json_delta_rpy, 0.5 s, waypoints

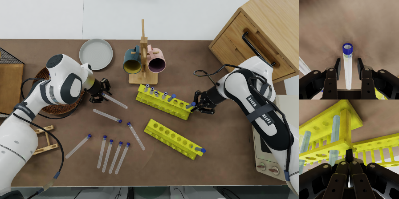R 543 -193 104, -39 54 -75, -82 -58 1, 0. L 626 236 15, -21 -35 -91, 87 -50 -1, 35. Camera 464 36 897, 16 -3 -99, -1 -100 2

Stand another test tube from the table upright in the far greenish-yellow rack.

{"right": {"position": {"x": -0.1, "y": 0.1, "z": -12.9}, "rotation": {"roll": -0.5, "pitch": -0.5, "yaw": -0.1}}, "left": {"position": {"x": 0.9, "y": 1.6, "z": 3.8}, "rotation": {"roll": 0.9, "pitch": -1.2, "yaw": -0.5}, "grip": 0.00}}
